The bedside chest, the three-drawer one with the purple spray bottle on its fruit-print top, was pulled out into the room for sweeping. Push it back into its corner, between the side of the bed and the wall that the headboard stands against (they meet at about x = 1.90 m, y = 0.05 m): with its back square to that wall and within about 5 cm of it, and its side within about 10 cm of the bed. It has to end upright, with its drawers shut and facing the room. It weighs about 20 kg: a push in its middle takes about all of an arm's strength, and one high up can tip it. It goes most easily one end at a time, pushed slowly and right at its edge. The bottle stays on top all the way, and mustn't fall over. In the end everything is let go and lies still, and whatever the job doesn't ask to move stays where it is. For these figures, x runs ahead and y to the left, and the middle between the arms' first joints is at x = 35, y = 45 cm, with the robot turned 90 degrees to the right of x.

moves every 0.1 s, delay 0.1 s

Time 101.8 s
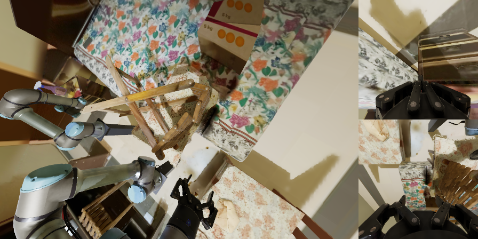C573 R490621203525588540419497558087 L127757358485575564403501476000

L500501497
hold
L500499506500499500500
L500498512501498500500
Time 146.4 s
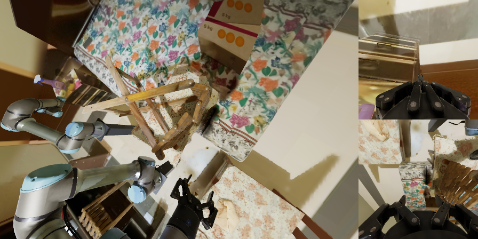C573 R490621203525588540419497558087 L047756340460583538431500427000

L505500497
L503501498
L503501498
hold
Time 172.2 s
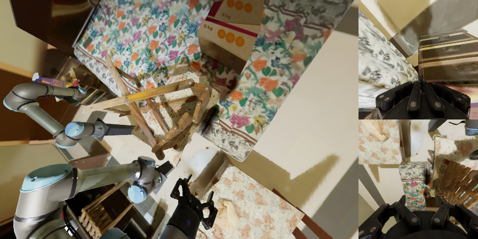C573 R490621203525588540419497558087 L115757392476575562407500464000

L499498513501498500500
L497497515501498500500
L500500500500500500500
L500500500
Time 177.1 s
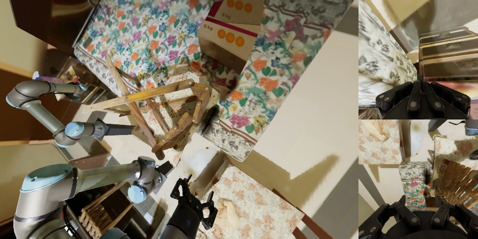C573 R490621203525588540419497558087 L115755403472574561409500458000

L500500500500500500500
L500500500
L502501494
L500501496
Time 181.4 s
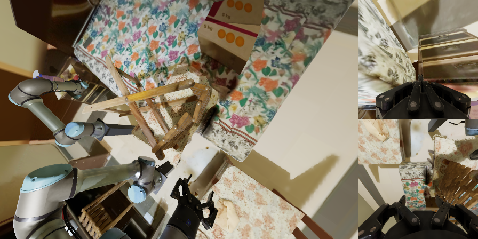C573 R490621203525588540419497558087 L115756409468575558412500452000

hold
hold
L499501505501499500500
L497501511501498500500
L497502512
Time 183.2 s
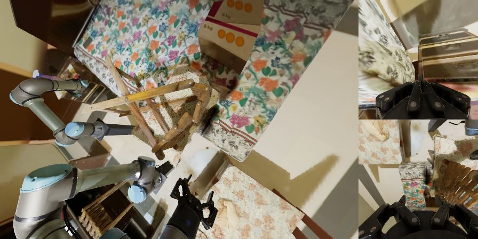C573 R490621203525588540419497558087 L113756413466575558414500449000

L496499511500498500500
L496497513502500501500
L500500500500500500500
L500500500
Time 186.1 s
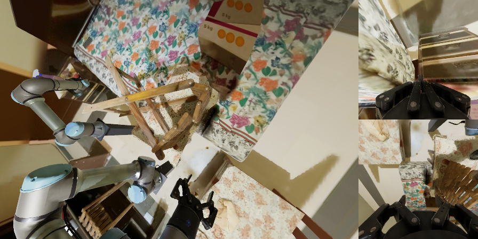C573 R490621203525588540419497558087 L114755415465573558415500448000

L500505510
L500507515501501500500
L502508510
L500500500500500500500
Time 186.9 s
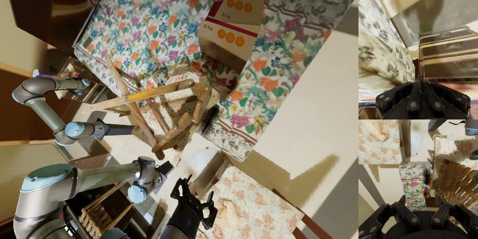C573 R490621203525588540419497558087 L114756417464573559415500448000

L501503499
L497504504
L493504508
L493503509
L493499509501502501500
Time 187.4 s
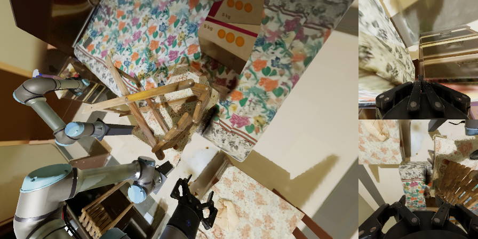C573 R490621203525588540419497558087 L113757418465573558415500448000

L493494512503503502500
L500500500500500500500
L500500500
L505503487
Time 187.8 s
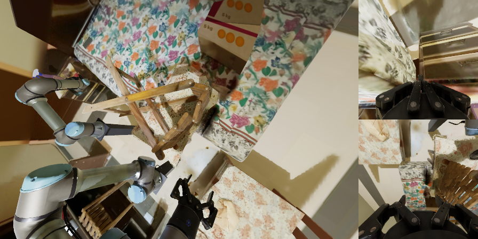C573 R490621203525588540419497558087 L112759419466573559414500450000

L503498493
L501496499
L500495502
L498492507502501501500
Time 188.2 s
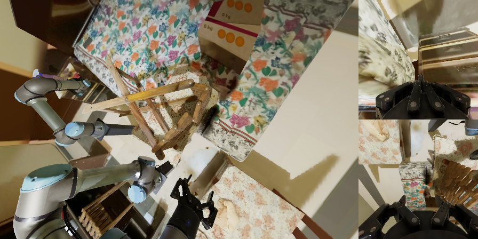C573 R490621203525588540419497558087 L113760416465574558414500448000

L497489512503501502500
L496487517504501502500
L495492515504501502500
L495495514504502502500
L500500500500500500500
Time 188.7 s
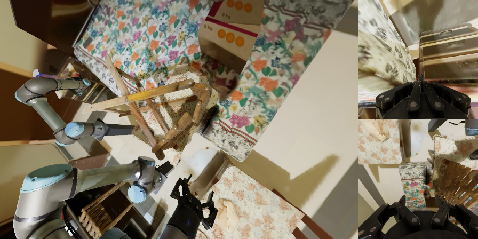C573 R490621203525588540419497558087 L112758419465572560414500449000

L500500500
L502498493
L501496497
L501497499
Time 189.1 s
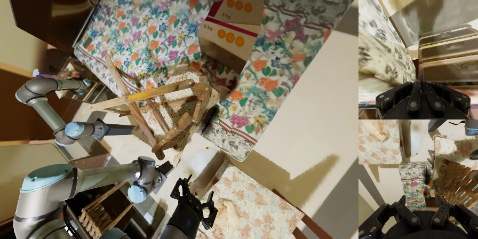C573 R490621203525588540419497558087 L113759418465572559414500449000

L500495503
L498492507502501501500
L497490512503501502500
L496487516504502502500
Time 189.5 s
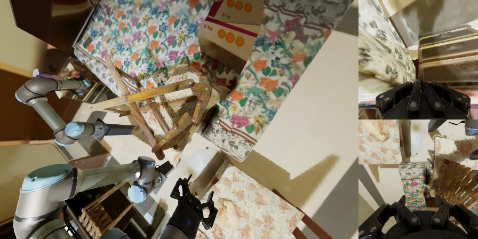C573 R490621203525588540419497558087 L113758419465571560414500449000

L498494510
L497495511503502501500
L494492513504502502500
L492490515505502503500
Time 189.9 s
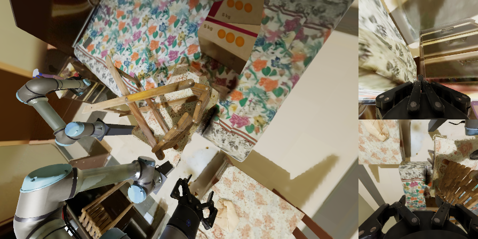C573 R490621203525588540419497558087 L113758421465570562413501451000

L500500500500500500500
L500500500500500500500
L498492503
L499492502
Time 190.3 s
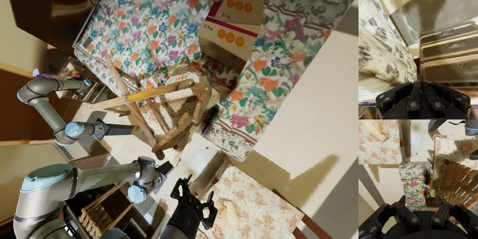C573 R490621203525588540419497558087 L113759421466570562413501451000

L501497498
L499495502
L499496502
L498493507501500501500
L496489511502501502500
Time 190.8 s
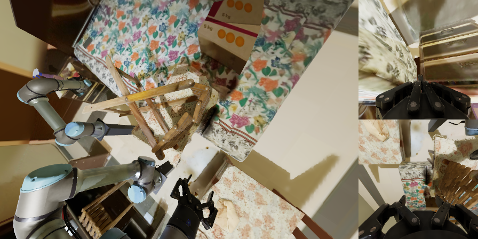C573 R490621203525588540419497558087 L113759421465570563413501451000

L495488515503501502500
L498492510
L495491512503501502500
L500500500500500500500
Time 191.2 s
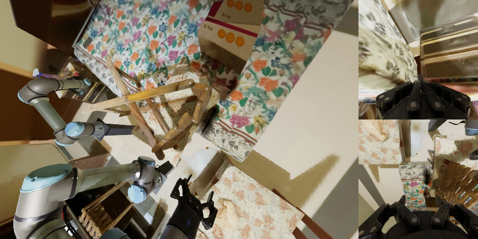C573 R490621203525588540419497558087 L112758423465569564412500452000

hold
L502499495
L501496498
L500496498
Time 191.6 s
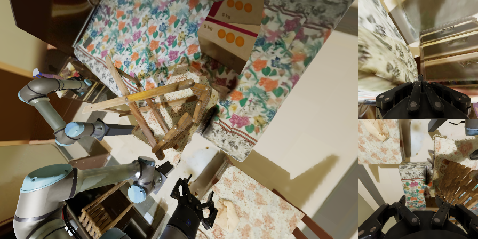C573 R490621203525588540419497558087 L113759422466569564412500452000

L499495502
L497492506501500501500
L495489511502500501500
L494487515503500502500
L494489515504501502500
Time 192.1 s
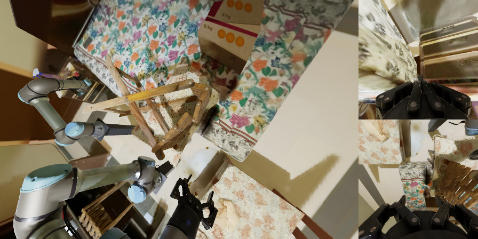C573 R490621203525588540419497558087 L112757424465568564412500452000

L494491515504502502500
L500500500500500500500
L500500500
L504503488
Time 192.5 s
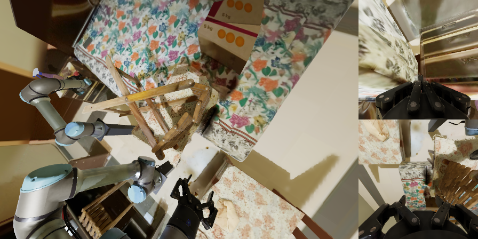C573 R490621203525588540419497558087 L112758426465567565412500453000

L502497495
L502496499
L500495502
L500495502
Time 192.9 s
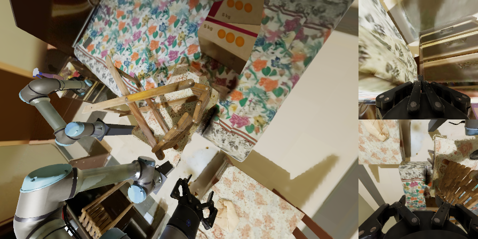C573 R490621203525588540419497558087 L112760423465568564412500452000

L499492508
L498489513502501501500
L497487517503501501500
L498490512
L497495511502502501500
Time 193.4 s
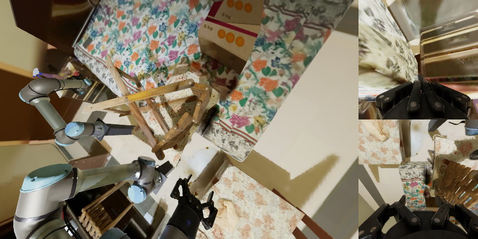C573 R490621203525588540419497558087 L112757426465567566412500453000

L495494512503502502500
L493492514504503503500
L500500500500500500500
L500500500500500500500
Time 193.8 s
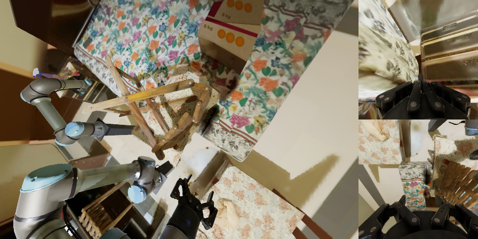C573 R490621203525588540419497558087 L112759427466567566411501454000

L501502498
L503504496
hold
hold
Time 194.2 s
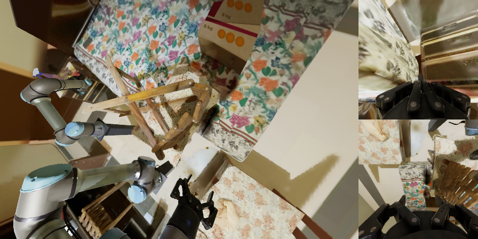C573 R490621203525588540419497558087 L112759426466567566411501454000

L496496503
L492493506501499501500
L490490508
L490491510503500502500
L490493511504501502500
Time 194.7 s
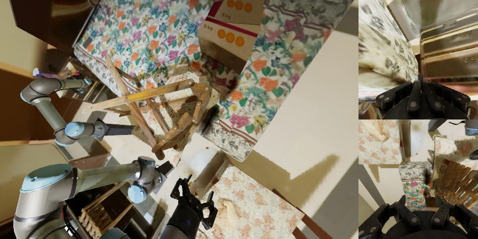C573 R490621203525588540419497558087 L111758428466567566411500453000

L489491513505502503500
L489490514505502503500
L490489513505502503500
L500500500500500500500
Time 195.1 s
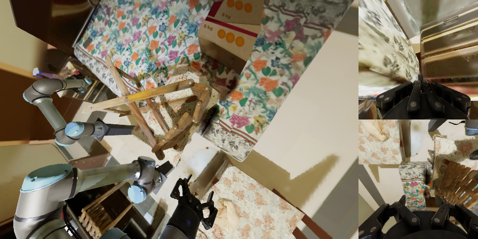C573 R490621203525588540419497558087 L110759431466565568410501456000

L500500500
L505502488
L502497495
L501496498
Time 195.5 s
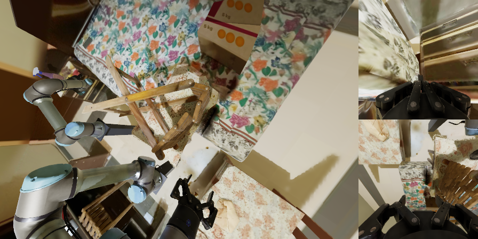C573 R490621203525588540419497558087 L110760429467565568410501456000

L499496501
L499496501
L498494506501500501500
L497493511503500502500
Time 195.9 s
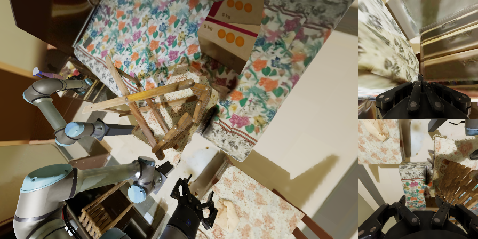C573 R490621203525588540419497558087 L110759429466565569410501456000

L497491516504501502500
L499497511503501501500
L497497511503502502500
L500500500500500500500
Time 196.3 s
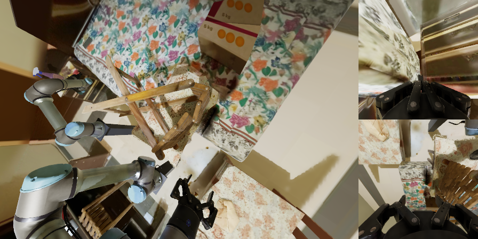C573 R490621203525588540419497558087 L110757433466562571410501456000

L500500500
L503501492
L502499496
L502501497
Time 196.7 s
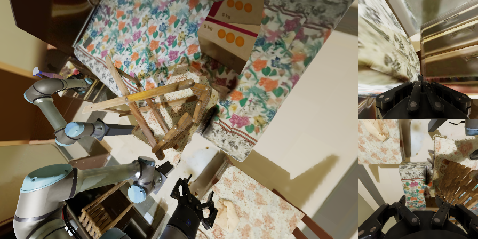C573 R490621203525588540419497558087 L110758432466562571410501456000

hold
hold
L499497506502501501500
L498495512503501502500
L497494516504502503500
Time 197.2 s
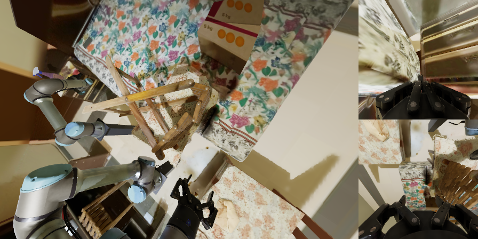C573 R490621203525588540419497558087 L110757433466561571410501457000

L500500500500500500500
L500500500
L503502490
L500500494
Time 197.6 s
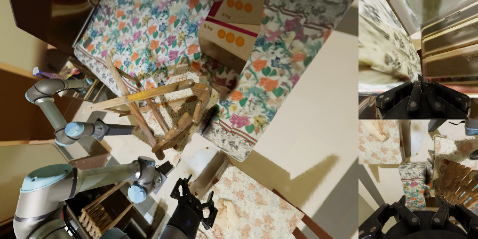C573 R490621203525588540419497558087 L110757433466560572410500457000

L500501496
hold
hold
L497498505501501501500
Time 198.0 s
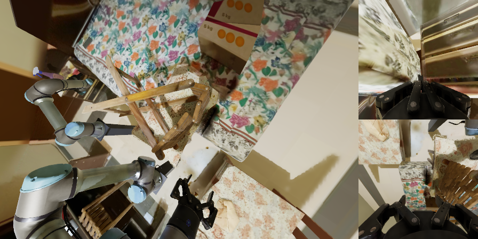C573 R490621203525588540419497558087 L111757432466560572410500457000

L495496511
L495496512
L495501510502501501500
L500500500500500500500
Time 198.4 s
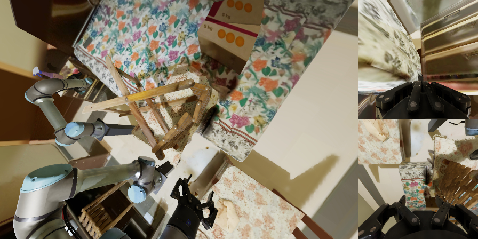C573 R490621203525588540419497558087 L110755434466559573409500458000

L500500500
L505503488
L503502492
L503501498
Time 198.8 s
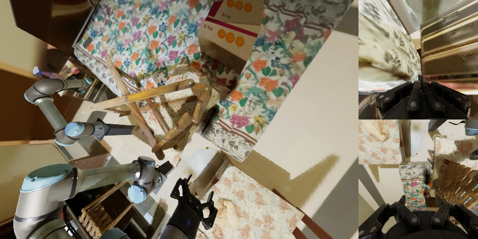C573 R490621203525588540419497558087 L110755434466559573409500458000

hold
L500501507502501501500
L497502512
L498505513
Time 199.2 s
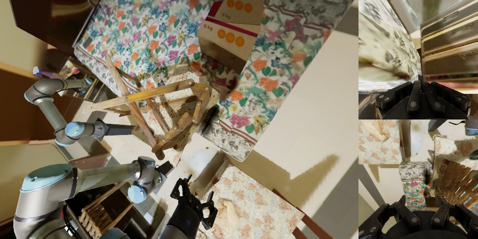C573 R490621203525588540419497558087 L110754435466558574409500458000

L497506510501501500500
L496504509502502501500
L495502508503502501500
L500500500500500500500
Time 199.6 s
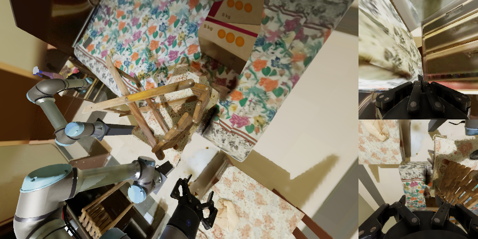C573 R490621203525588540419497558087 L109755438467556576409501459000

L500500500500500500500
L503501492
L503501493
L503501498
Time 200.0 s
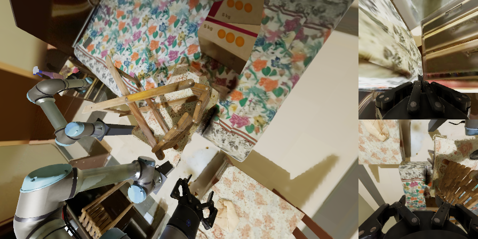C573 R490621203525588540419497558087 L109754437467556576409501460000

hold
L499502505
L498504509501501501500
L498507511501502501500
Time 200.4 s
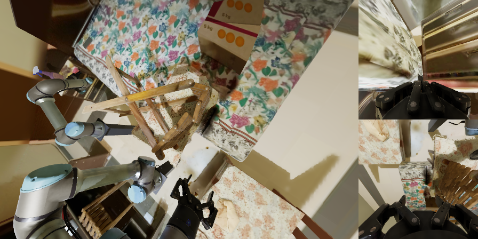C573 R490621203525588540419497558087 L109754438467555576409500460000

L500511507
L498507506501502500500
L496504505502501501500
L500500500500500500500
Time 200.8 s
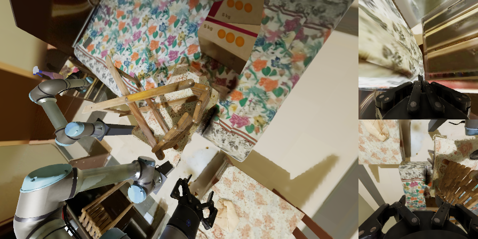C573 R490621203525588540419497558087 L109755441468554578408500461000

L500500500
L502501494
hold
hold
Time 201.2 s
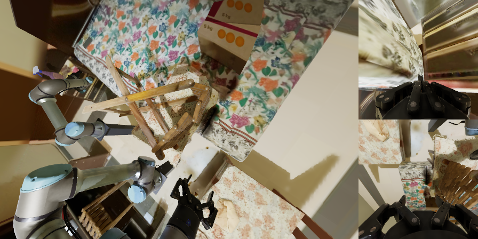C573 R490621203525588540419497558087 L109754441468554577408500461000

hold
L498502503501500500500
L496503505
L495506506501501500500
L494509503
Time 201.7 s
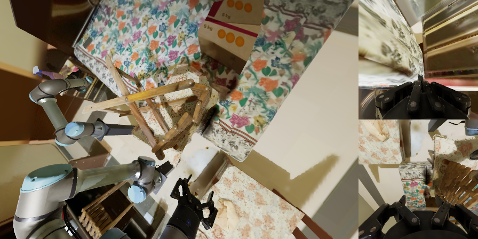C573 R490621203525588540419497558087 L108754442468553578408501462000

L500500500
L500500500
L509498488
L505497495
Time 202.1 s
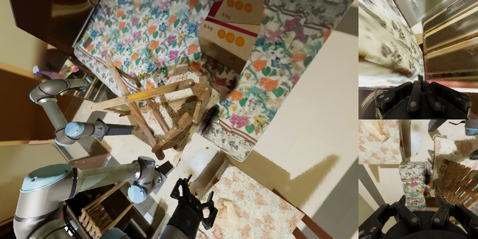C573 R490621203525588540419497558087 L109754442468553578407501462000

L502498498
hold
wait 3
L501503495500498500500
L502506489500496500500
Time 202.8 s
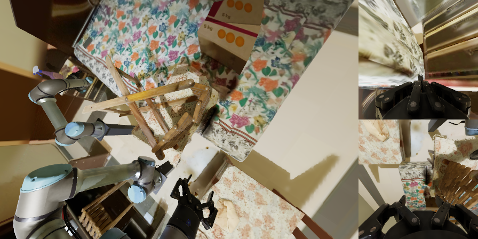C573 R490621203525588540419497558087 L110754441468553578408501462000

L504509485500495500500
L504507486500495500500
L500507488501495500500
L496508489501495501500
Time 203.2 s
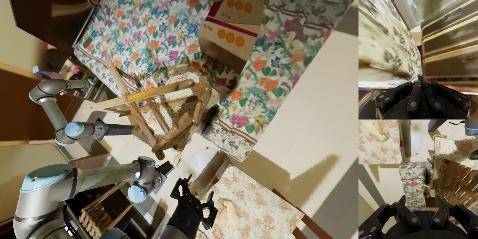C573 R490621203525588540419497558087 L111757436463553576410501456000

L493510490501494501500
L494516487500494500500
L495516487500494500500
L497513490500496500500
